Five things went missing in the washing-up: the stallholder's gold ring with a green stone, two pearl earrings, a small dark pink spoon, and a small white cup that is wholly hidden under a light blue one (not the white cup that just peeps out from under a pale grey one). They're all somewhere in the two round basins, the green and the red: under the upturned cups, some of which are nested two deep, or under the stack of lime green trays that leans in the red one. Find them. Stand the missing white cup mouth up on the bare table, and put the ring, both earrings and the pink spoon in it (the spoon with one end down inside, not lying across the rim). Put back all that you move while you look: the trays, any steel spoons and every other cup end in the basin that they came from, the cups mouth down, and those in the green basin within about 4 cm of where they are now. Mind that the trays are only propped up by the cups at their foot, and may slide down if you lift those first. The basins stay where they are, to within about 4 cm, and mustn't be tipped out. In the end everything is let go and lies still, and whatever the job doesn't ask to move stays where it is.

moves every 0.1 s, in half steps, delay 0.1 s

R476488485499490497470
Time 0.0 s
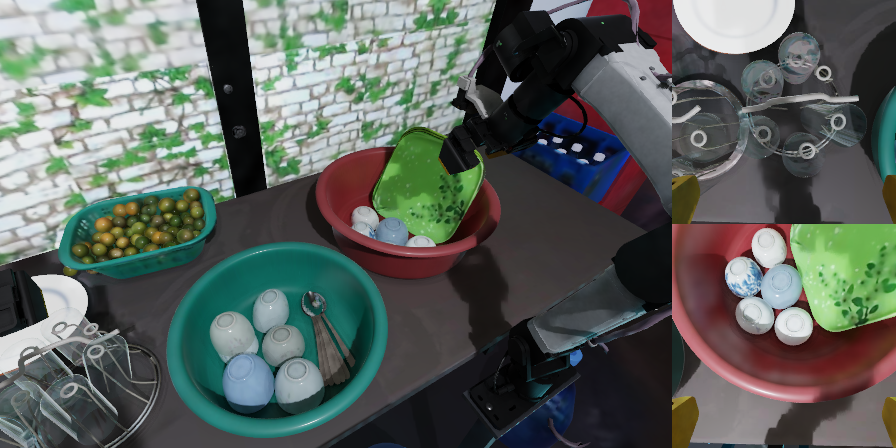C543 R560586386476588540587501549094 L404587302477589540587501549094

R453476469500478496470
R437486464503472495487
R434496467508472497500
R437512464506474496500
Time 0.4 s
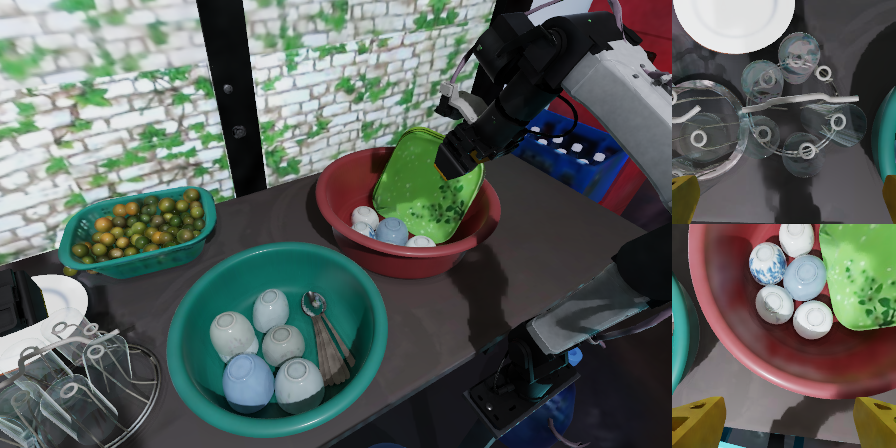C543 R551587380473590533580501560065 L404587302477589540587501549094

R456514471504482495500
R457516469504482495500
R452518466506480496500
R442524460505474498500
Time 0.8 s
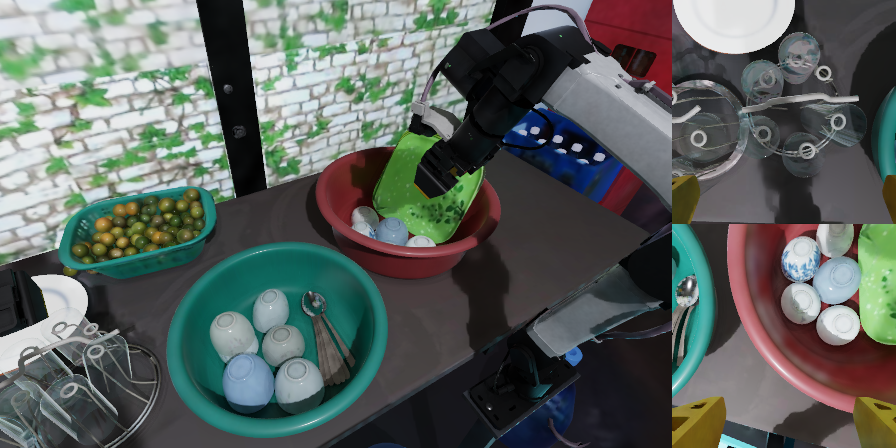C543 R543591376472592529572500570065 L404587302477589540587501549094

R457516469505482498500
R457516469505482498500
R449518467505478498500
R441526461504474497500
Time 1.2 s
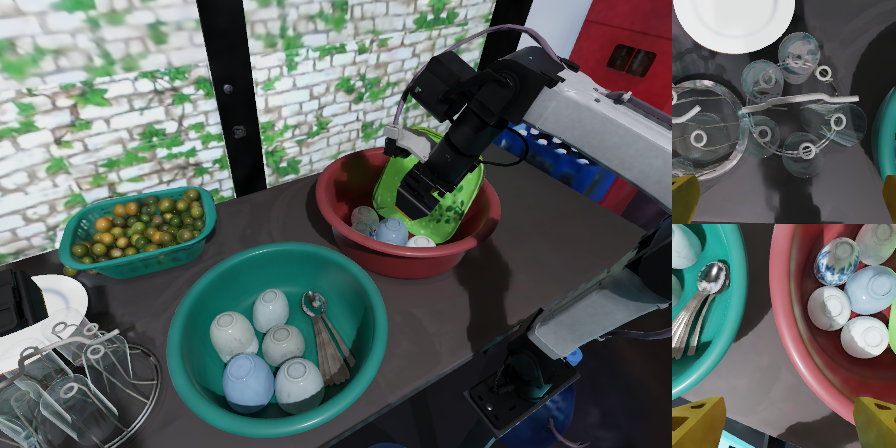C543 R534596369471592524561498579065 L404587302477589540587501549094

R454520472504480497500
R451526473503480495500
R445528470503478495500
R435534463503474495500
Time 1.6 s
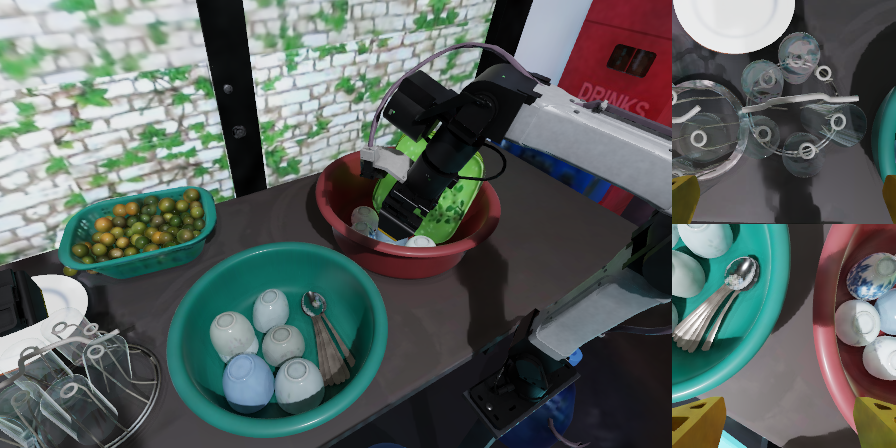C543 R524601362469593520547497588065 L404587302477589540587501549094

R451528473502480496500
R451528473503480495500
R444528469503476495500
R434534462503470495500
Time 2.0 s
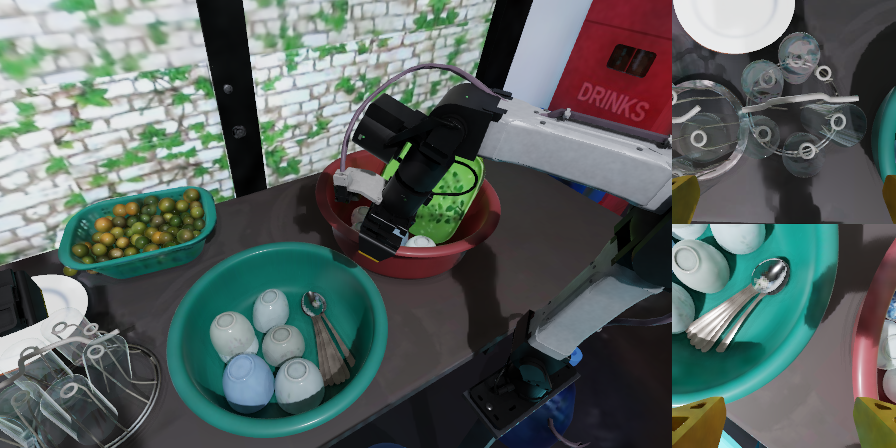C543 R515606356469594515535497594065 L404587302477589540587501549094

R449526472502476496500
R448524469502474496500
R441526466502472496500
R429530458502466496500
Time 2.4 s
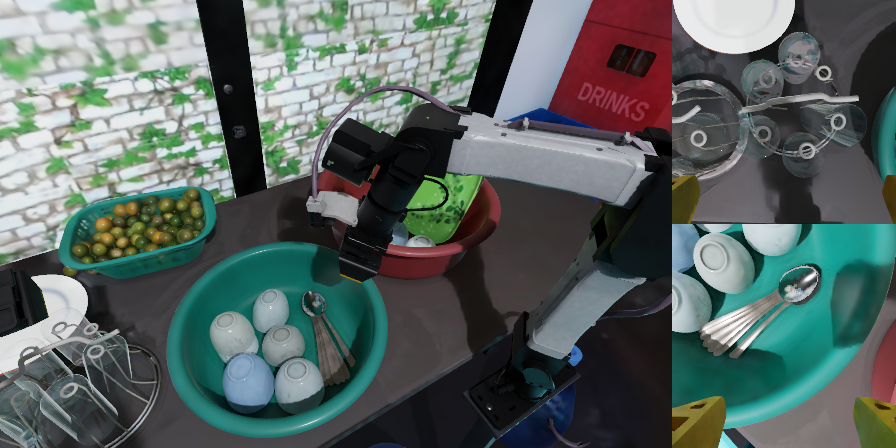C543 R507613351472595510522496597065 L404587302477589540587501549094

R441518470502474501500
R435508470503472504500
R426504465502470505500
R416512457500464504500
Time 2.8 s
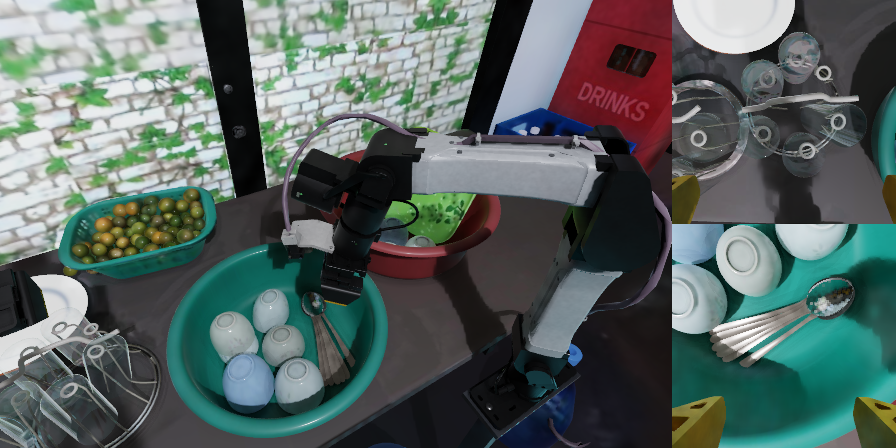C543 R499620345476597506508496600065 L404587302477589540587501549094

R433508464500472504500
R431506463499470506500
R424506460499468506500
R414512453497464505500
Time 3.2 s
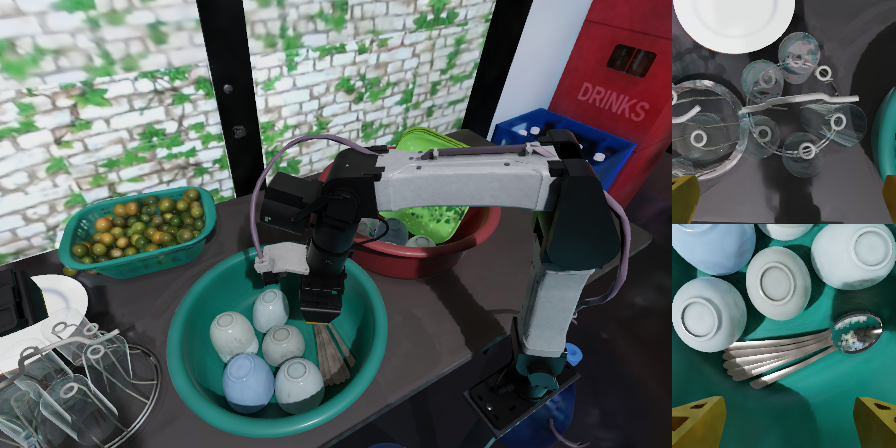C543 R492625340479598502496497600065 L404587302477589540587501549094

R430510461497470505500
R431510459497470505500
R425508458497468505500
R419514451498464504500
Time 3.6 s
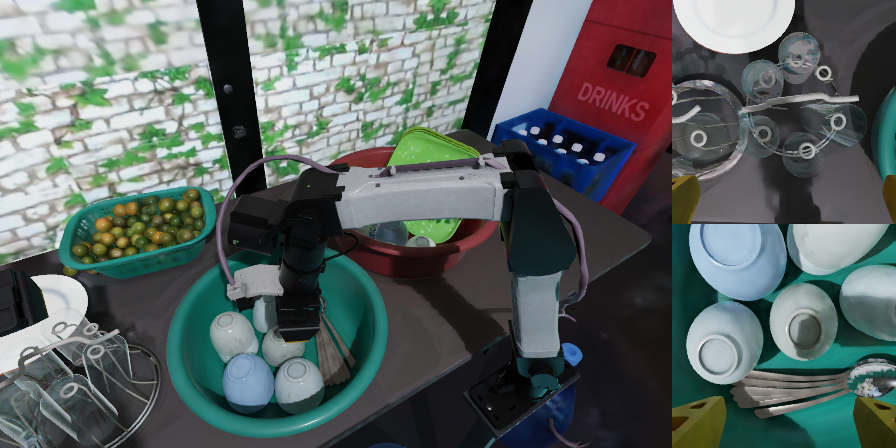C543 R482630335481598498482498598065 L404587302477589540587501549094

R436514457496470503500
R445510461496472503500
R450502466496476503500
R452502466497476505500
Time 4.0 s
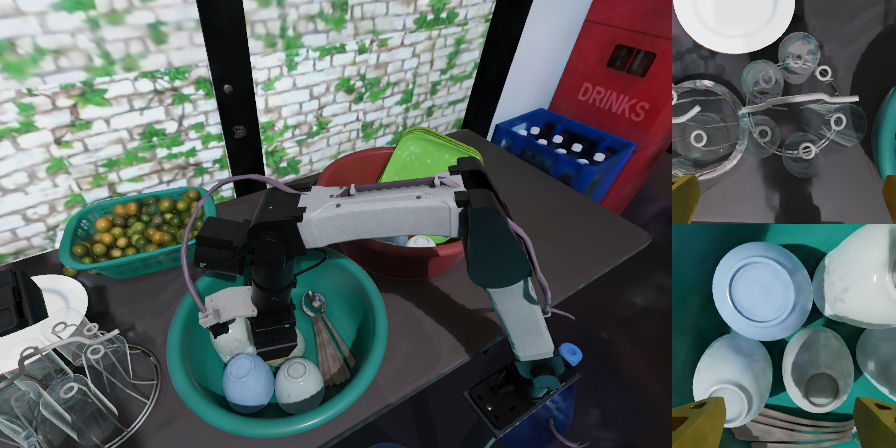C543 R472635329483598494467500594065 L404587302477589540587501549094

R457504469497478505500
R464500472496482503500
R467496476496484503500
R469496477497486505500
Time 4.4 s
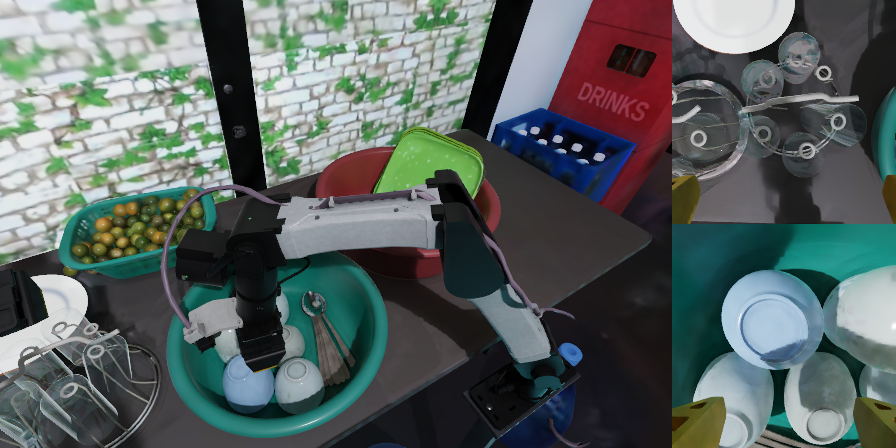C543 R467637326485599493460501591065 L404587302477589540587501549094

R471496478497486505500
R472496476497488505500
R472496476496488505500
R477496478496488503500
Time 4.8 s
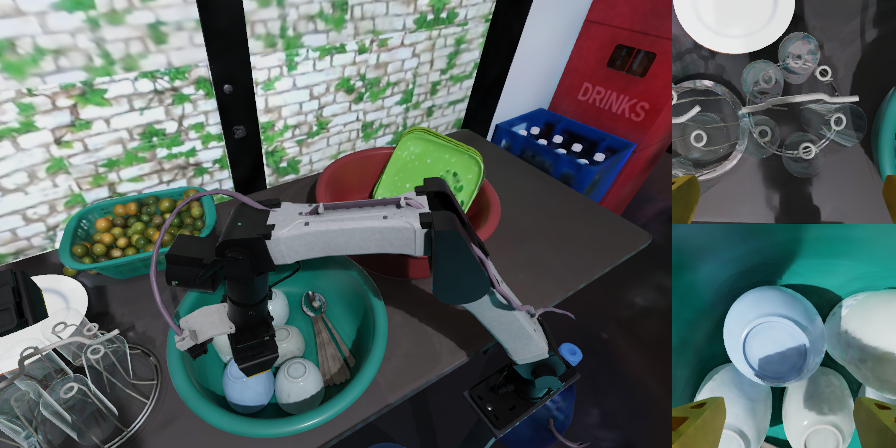C543 R464638324486599492456501590065 L404587302477589540587501549094

R482494483497490505500
R484492486497492505500
R486490487497494505500
R484490486497494505500
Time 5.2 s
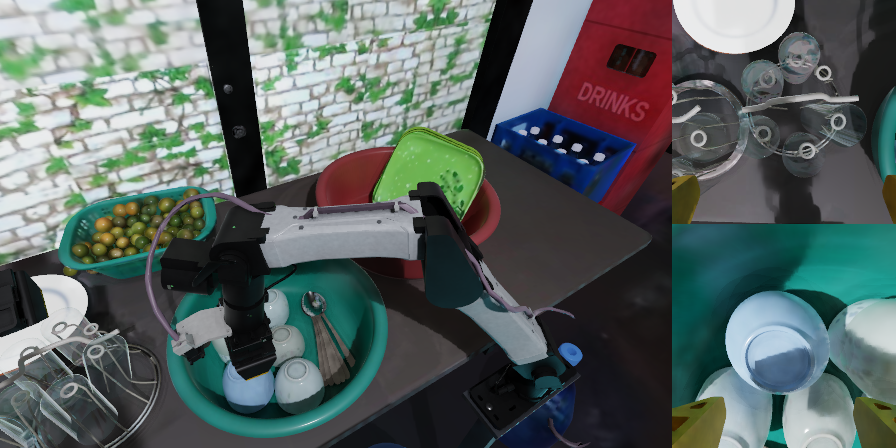C543 R464639324487599491454501589065 L404588302477589540587501549094

R484490486497494505500
R488492488498496504500
R495496491
hold
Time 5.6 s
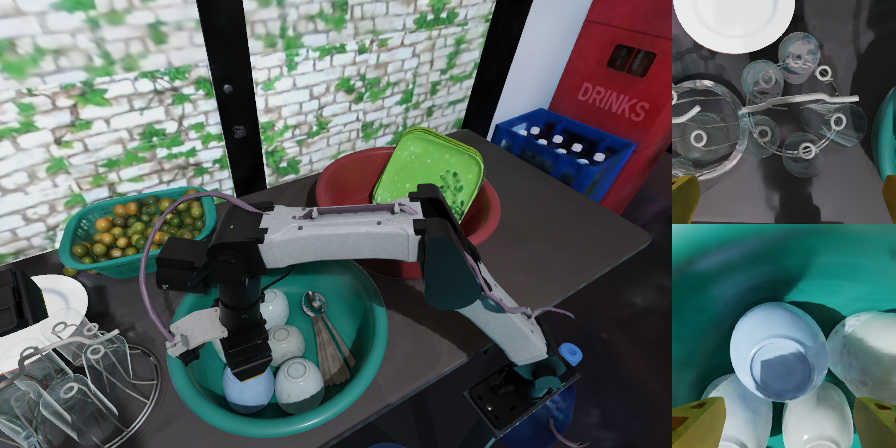C543 R462638322484598490452501588065 L404588302477589540587501549094

hold
hold
hold
R499514497
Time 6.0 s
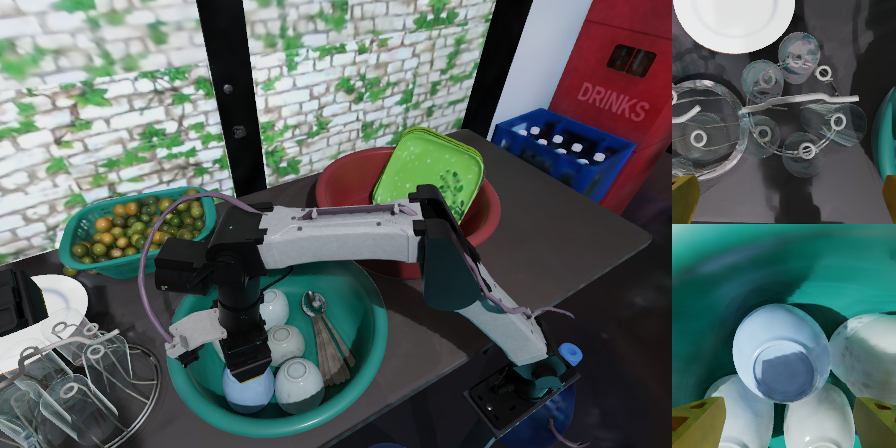C543 R462638322485598490452501588065 L404588302477589540587501549094

R497524496
R498534495
R505540494
R509540495
R509538495
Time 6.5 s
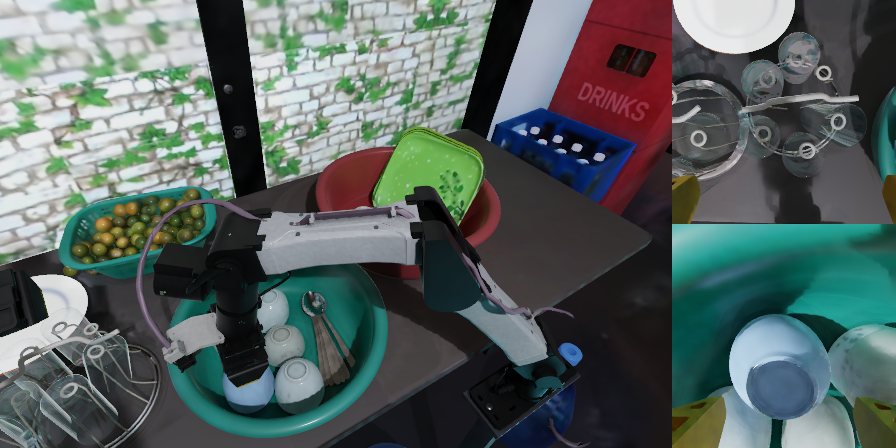C543 R460639321482598490451500587065 L404588302477589540587501549094

R508538497
R510536498
R508534497
R510530498
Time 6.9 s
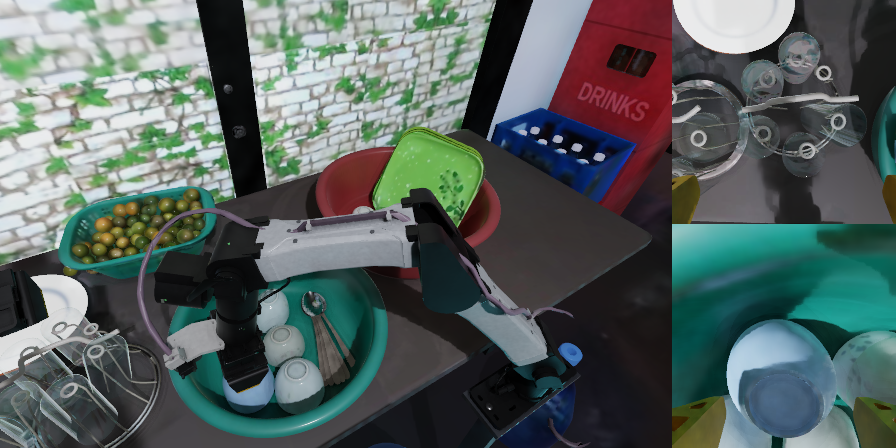C543 R460642320482598490451500587065 L404588302477589540587501549094

R510524498
R511522501
R511520501
R511520501
R511520501
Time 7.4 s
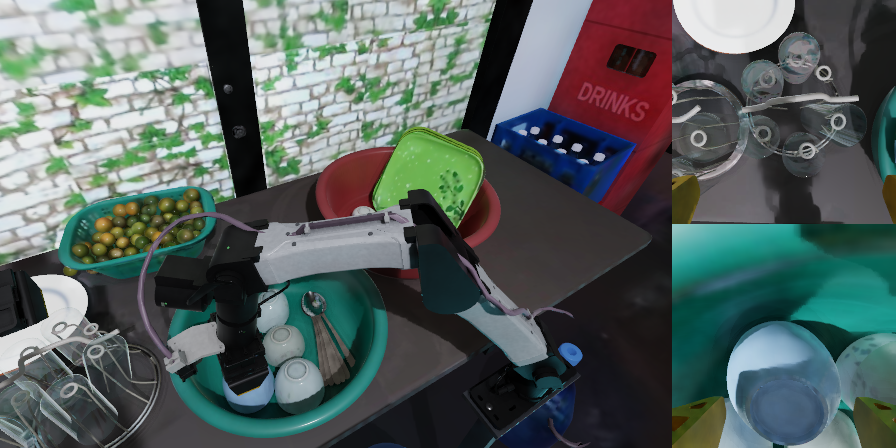C543 R460644320483598490451500587065 L404588302477589540587501549094

R508514502
R504506502
hold
hold
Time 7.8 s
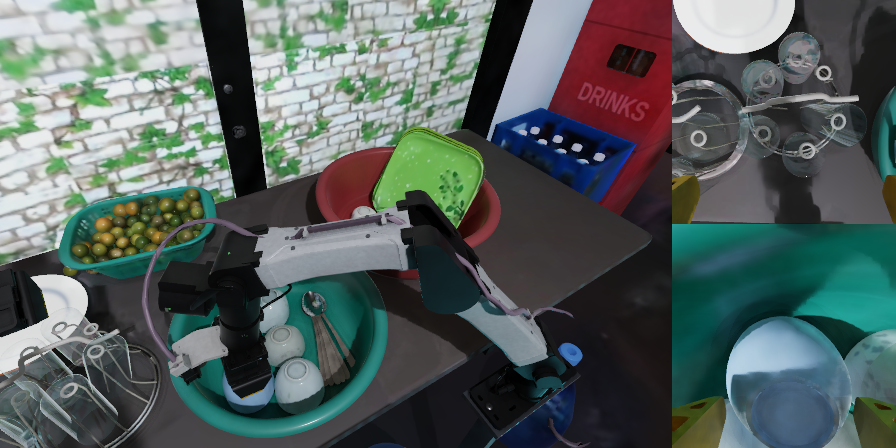C543 R461646320485598490451502587065 L404588302477589540587501549094

hold
R499498502500500500460
R499498502499500502460
R500498500499500502460
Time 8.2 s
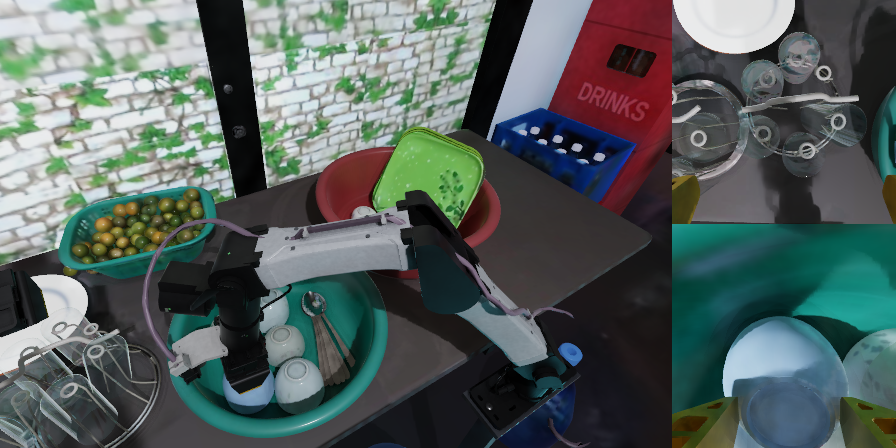C543 R461646320485598490452501588050 L404588302477589540587501549094

R502498501500500500460
R502498501500500500460
hold
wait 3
R490482502499500506490 L500500500500500500462
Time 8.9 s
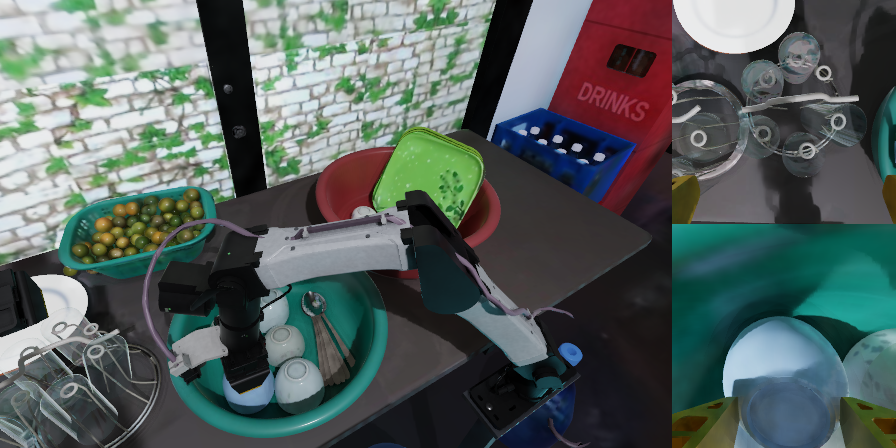C543 R461646320485598490452501588050 L404588302477589540587501549094

R479466501499500511490 L500500500500500500462
R479458501499500511490 L500500500500500500483
R481448502499500511490
R481434502499500511490
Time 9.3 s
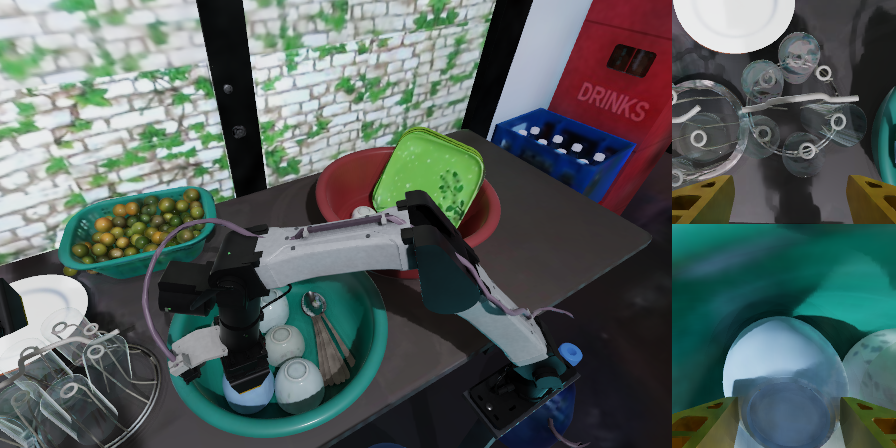C543 R461646320484598490452501588050 L404588302477589540587501549057

R482426501499500511490
R481414502499500511490
R484410501499500511490
R486392502500500515490
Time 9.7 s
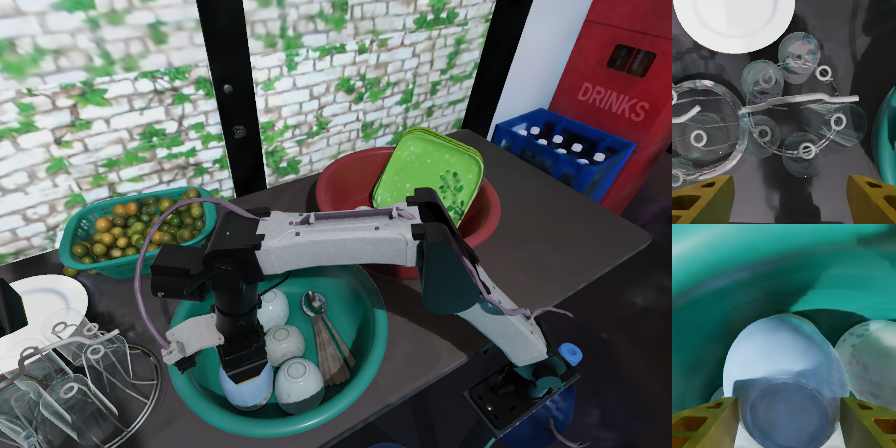C543 R461636320484598490452501588050 L404588302477589540587501549057

R491384500500500515490
R527398504500500509490 L523494508494510499500
R559422505500500504490 L546486515489520499500
R599442506 L572510529484532501500
